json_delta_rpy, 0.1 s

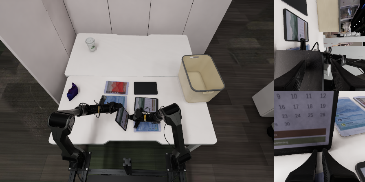R 304 -4 13, 23 81 -53, 96 -28 -1, 8. L 309 66 175, 27 -91 -31, -6 -34 94, 49. Camera -152 -34 1096, 54 -1 -84, 1 -100 2

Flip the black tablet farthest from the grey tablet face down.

{"right": {"position": {"x": 0.9, "y": 0.2, "z": 0.3}, "grip": 0.09}, "left": {"position": {"x": 0.2, "y": -1.0, "z": 1.0}, "rotation": {"roll": -0.3, "pitch": 0.1, "yaw": 0.1}, "grip": 0.48}}
